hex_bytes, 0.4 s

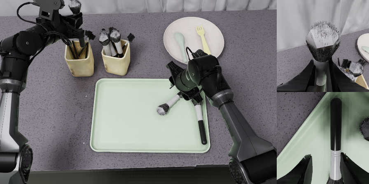R 120 793 436, -16 95 27, 61 31 -73, 36. L -187 620 571, 42 45 79, 90 -9 -43, 18. Camera 857, -1 88 47, 100 1 0

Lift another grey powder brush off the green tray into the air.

8038158437AF82F7AAA438018058027FB802806FF1
